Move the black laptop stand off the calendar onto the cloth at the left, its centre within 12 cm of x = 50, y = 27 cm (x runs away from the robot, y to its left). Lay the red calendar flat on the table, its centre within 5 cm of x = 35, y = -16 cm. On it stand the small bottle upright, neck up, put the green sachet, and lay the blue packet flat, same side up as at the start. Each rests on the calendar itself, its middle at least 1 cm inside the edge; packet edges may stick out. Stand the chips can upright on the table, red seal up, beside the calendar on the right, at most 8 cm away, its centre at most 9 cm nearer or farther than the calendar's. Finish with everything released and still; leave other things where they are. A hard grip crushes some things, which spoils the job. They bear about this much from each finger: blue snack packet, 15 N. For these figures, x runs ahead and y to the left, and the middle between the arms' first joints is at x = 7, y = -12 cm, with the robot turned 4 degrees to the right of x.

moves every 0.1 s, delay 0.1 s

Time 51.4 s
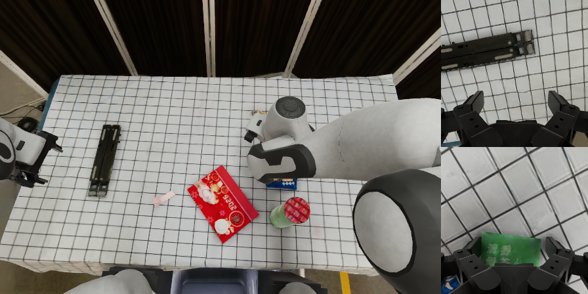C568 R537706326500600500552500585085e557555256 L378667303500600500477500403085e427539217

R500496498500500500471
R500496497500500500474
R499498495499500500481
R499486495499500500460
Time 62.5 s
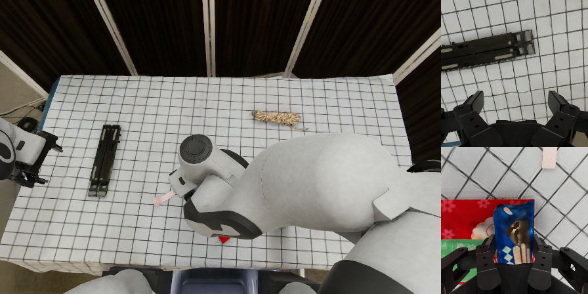C568 R485699296501600499443501582047e541550246 L378667303500600500477500403085e427539217

R498502503
R498500503
R498500502
R498500502
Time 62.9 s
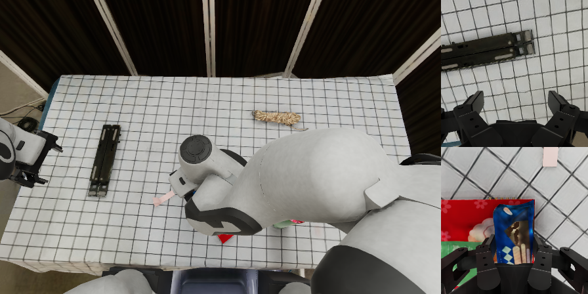C568 R485701297501600499443501582047e541552248 L378667303500600500477500403085e427539217

R499500502
R499499502
R499499502
R499499502
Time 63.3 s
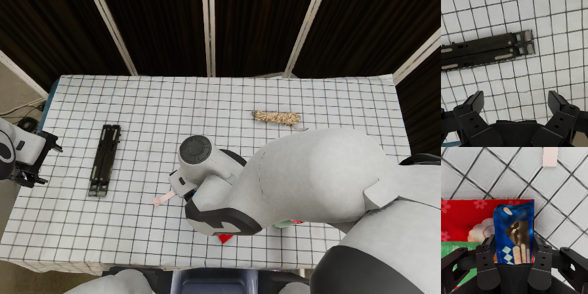C568 R485701297501600500443501582047e541552248 L378667303500600500477500403085e427539217

hold
hold
hold
hold
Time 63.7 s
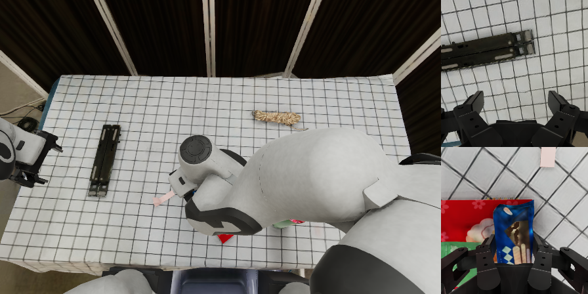C568 R484701297500600500443500582047e541552248 L378667303500600500477500403085e427539217

R501499500500499500515
R501499500500499500515
R501499500500499500512
R501498500
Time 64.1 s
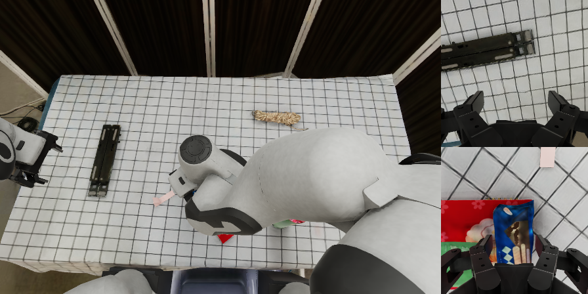C568 R484701297500600500443500582062e541552248 L378667303500600500477500403085e427539217

R501488500
R501477500
R502461499
R505447498
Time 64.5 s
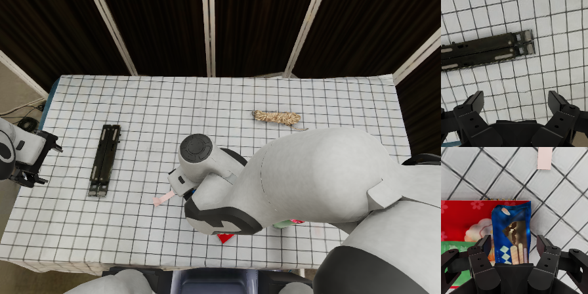C568 R483699298498600500442499581062e542551247 L378667303500600500477500403085e427539217

R515441501500502498500
R525440503500504497500
R541449508500508497510
R553458512500511497510
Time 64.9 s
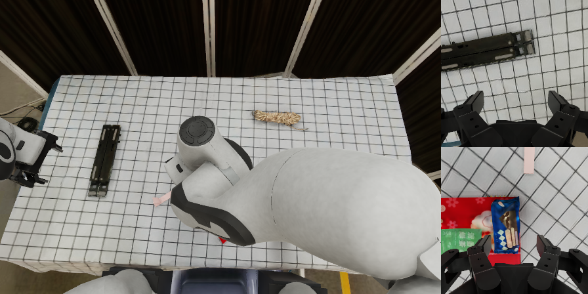C568 R486682302497600500445498584065e543545234 L378667303500600500477500403085e427539217

R568464518500514497507
R578466523499517498500
R584466527498519498506
R584465529498520499506
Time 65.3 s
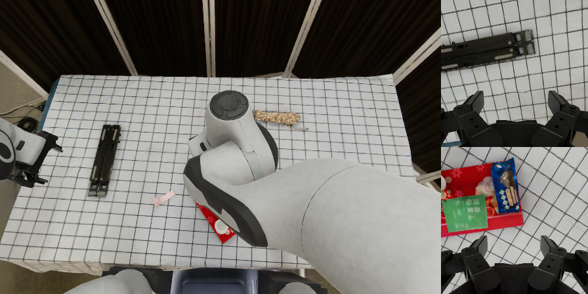C568 R503673311499600502457498590073e544542224 L378667303500600500477500403085e427539217

R576465528498519500511
R567466527498518501507
R550471519498514501500
R536477513498511502500
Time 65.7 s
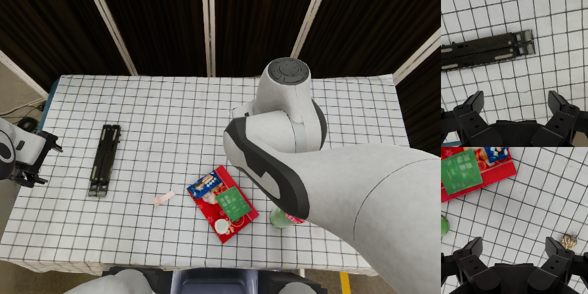C568 R531664323501600502478498597085e547541221 L378667303500600500477500403085e427539217

R517485504497507502500
R504491497497503501500
R495494493497501501500
R493496492
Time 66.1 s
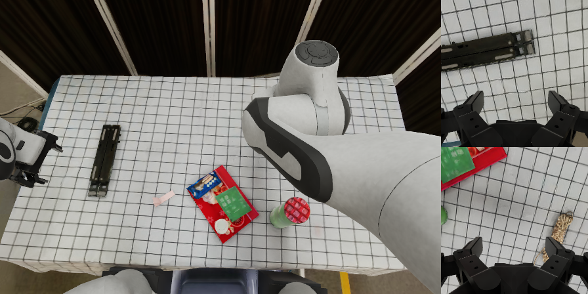C568 R537661326501600502483498599085e549541222 L378667303500600500477500403085e427539217

R493496492
R493496492
R493496494
R495496495
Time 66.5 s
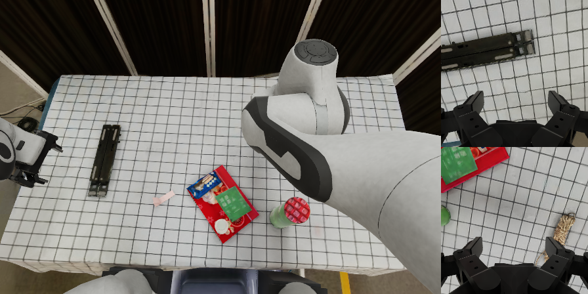C568 R536661325501600500483500599085e548541221 L378667303500600500477500403085e427539217

R497497497
R499498498
hold
hold
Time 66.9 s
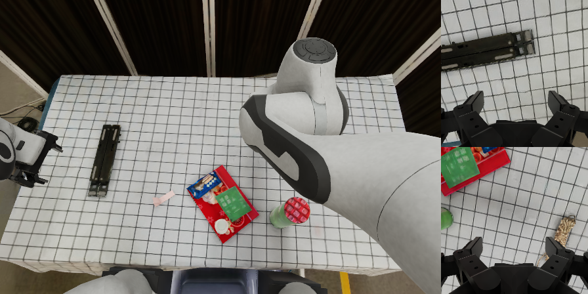C568 R535659325500600500483500599085e548541221 L378667303500600500477500403085e427539217

hold
R501502499
R501502499
R501502499
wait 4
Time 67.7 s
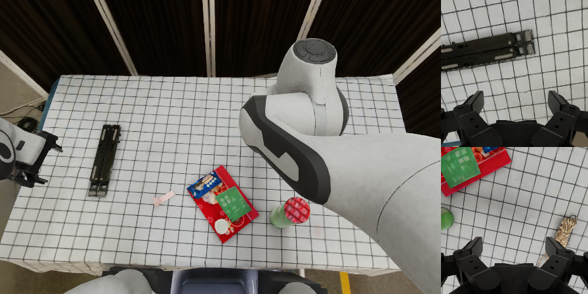C568 R535660324500600500483500599085e548541220 L378667303500600500477500403085e427539217

hold
hold
hold
hold
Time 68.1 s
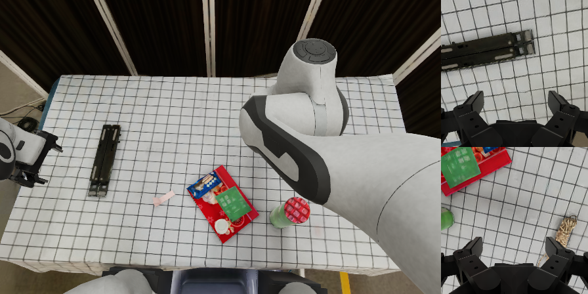C568 R535660324500600499483501599085e548541220 L378667303500600500477500403085e427539217

hold
hold
hold
hold
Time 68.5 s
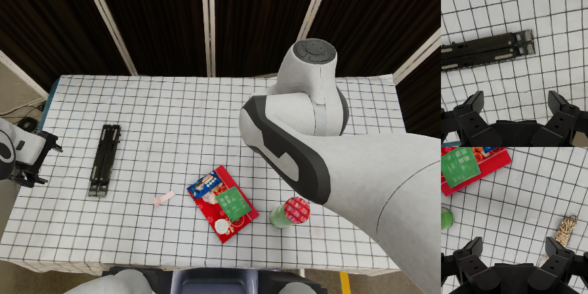C568 R535660324500600500483500599085e548541220 L378667303500600500477500403085e427539217

hold
hold
hold
hold
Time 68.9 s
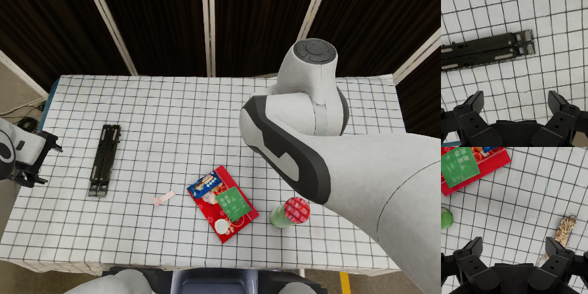C568 R535660324500600500483500599085e548541220 L378667303500600500477500403085e427539217

done
